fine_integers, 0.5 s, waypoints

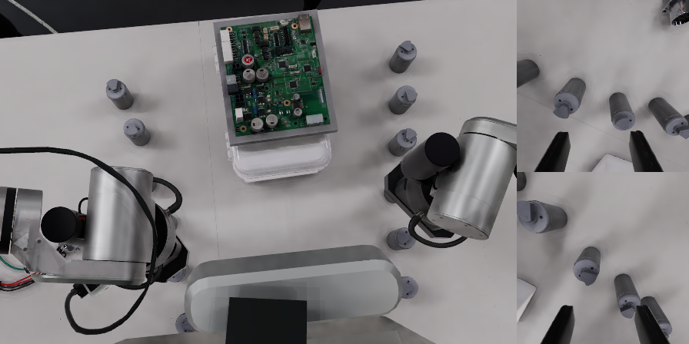R 213 -248 116, 0 1 -100, -79 -61 -1, 54. L 197 131 116, 0 0 -100, 85 53 0, 54. Camera 134 -9 944, 18 -2 -98, -10 -99 0
21347,-24783,11583,-28089,13892,10,5372,19746,13065,11593,-15268,-27419,-27,5364

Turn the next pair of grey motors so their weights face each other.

24669,-25338,8101,-28161,13802,2,5446,23129,13478,8162,-15286,-27435,11,5422
